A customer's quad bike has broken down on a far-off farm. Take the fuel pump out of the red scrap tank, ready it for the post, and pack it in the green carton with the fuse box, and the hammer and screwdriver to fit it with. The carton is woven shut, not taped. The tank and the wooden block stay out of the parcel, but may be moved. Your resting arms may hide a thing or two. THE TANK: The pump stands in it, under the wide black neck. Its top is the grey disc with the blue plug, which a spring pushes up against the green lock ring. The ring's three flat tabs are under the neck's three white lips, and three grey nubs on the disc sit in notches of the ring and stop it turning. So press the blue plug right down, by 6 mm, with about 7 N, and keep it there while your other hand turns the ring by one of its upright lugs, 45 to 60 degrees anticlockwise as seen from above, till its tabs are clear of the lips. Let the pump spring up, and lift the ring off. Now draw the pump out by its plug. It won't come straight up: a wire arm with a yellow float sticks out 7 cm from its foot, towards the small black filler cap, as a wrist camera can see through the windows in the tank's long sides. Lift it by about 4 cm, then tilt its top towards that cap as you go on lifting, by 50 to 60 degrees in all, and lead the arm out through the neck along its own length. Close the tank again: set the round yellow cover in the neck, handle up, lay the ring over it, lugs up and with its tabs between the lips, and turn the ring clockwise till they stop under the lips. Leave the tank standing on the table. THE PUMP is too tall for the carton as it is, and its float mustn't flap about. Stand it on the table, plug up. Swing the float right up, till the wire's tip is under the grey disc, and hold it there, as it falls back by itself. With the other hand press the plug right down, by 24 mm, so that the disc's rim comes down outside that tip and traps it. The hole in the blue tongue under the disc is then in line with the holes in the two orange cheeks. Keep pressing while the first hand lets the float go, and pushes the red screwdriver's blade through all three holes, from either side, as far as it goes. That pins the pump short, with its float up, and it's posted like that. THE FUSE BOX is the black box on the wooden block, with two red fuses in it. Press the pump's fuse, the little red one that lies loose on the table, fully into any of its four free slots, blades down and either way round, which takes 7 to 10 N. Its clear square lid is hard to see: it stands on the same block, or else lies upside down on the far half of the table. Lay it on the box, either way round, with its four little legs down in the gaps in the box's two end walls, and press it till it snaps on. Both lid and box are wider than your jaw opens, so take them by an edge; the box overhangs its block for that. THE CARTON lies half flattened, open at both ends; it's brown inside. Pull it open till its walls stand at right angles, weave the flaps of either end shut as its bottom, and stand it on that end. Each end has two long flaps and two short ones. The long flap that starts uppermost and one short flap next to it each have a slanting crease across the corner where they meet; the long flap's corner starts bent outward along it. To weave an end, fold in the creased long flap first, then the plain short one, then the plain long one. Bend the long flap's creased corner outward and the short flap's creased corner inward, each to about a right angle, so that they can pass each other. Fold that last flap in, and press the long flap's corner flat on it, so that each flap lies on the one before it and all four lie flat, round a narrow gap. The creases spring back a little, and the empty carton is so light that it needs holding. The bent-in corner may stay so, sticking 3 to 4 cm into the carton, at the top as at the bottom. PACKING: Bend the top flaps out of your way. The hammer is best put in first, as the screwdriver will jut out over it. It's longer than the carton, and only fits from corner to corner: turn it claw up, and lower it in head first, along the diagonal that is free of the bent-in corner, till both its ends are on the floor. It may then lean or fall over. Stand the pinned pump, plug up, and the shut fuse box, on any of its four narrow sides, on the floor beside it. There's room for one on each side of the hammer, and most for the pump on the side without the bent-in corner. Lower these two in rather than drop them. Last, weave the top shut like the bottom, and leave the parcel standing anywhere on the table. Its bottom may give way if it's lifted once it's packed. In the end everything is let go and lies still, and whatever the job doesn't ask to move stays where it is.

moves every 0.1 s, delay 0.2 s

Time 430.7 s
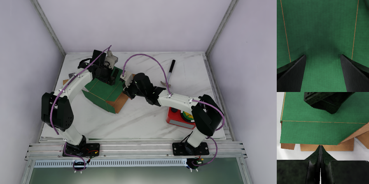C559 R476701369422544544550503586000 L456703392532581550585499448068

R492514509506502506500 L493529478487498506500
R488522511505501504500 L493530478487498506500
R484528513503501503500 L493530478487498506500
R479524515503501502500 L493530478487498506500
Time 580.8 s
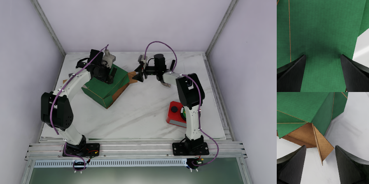C559 R491712410405522520522503598059 L453703394531580552586499449069

R497506508500503499500 L498541477482501507500
R498506508 L498541477482501506500
R498506508 L498541477482501506500
R498505508 L498541477482500506500
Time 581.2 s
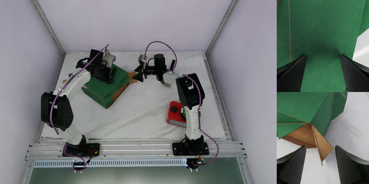C559 R491712411405522521522503598059 L453703394531580552586499449069

R498506507 L498541477482500507500
R498506507 L498541477482500507500
R498506507 L499541477482501506500
R497506507 L498541477482501506500
R498506507 L498541477482501506500
R498505507 L498541477482500507500
R498504506 L498541477482500507500
R498504506 L498541477482500506500
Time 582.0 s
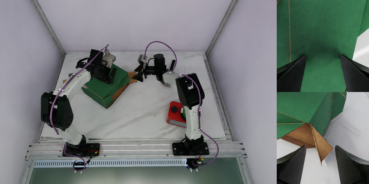C559 R491713411405522522523503597059 L453703394531580552586499449069

R498504505 L498541477482501506500
R498505505 L498541477482501506500
R498505505 L498541477482501507500
R498505505 L498541477482500507500
R498505505 L498541477482500507500
R498504505 L499541477482500506500
R498504504 L498541477482501506500
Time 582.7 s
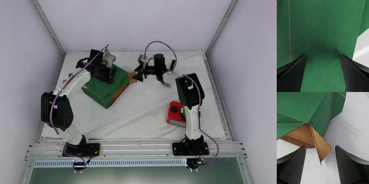C559 R491713411405522522523502597059 L453703394531580552586499449069

R499502502 L498541477482501506500
L498541477482501506500
L498541477482500507500
L498541477482500507500
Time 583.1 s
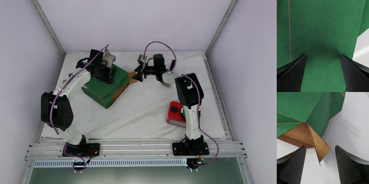C559 R491714412405523523524503597059 L453703394531580552586499449069

L498541477482500507500
L498541477482501506500
R499499499498500501496 L498541477482501506500
R499499497496500502500 L498541477482501506500
R499499494493500503491 L498541477482500507500
R499499493491499503494 L498541477482500507500
R499500491490498504491 L498541477482500506500
R499501489489497504495 L498541477482501506500
